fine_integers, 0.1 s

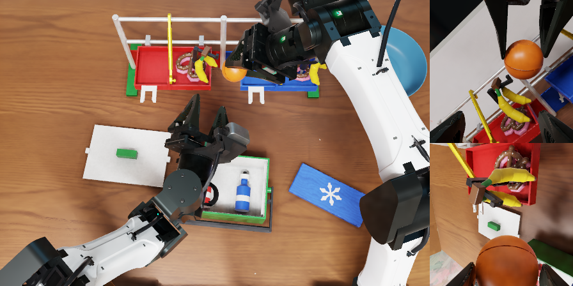R 407 -7 241, 12 65 -75, -2 -76 -65, 45. L 332 49 229, 98 -19 3, -12 -75 -65, 55. Camera 28 32 901, 33 1 -94, 1 -100 -1
40694,-655,24134,-24257,831,-1338,4543,33189,4892,22850,-17657,8511,-19560,5529

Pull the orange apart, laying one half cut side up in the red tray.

40615,-135,24362,-23986,1019,-1049,4254,33674,3780,23121,-17302,7867,-19149,5608
